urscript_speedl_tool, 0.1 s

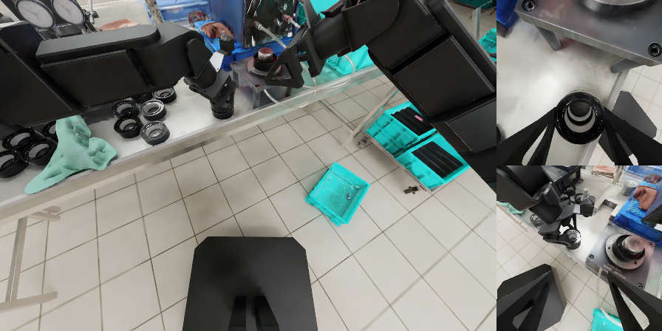R 66 191 348, -67 67 32, 43 0 90, 85. L -72 296 382, 26 90 34, 80 0 -60, 67. Base. Camera 343, 1 87 49, 100 -2 0

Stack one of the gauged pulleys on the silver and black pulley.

speedl(in_tool([0.000, 0.000, 0.000, 0.00, 0.00, 0.00]), a=5) # right
rq_move(37) # right
speedl(in_tool([-0.006, 0.000, 0.008, 0.00, 0.00, 0.00]), a=5) # left
rq_move(114) # left
set_base([0.000, 0.000, 0.00])
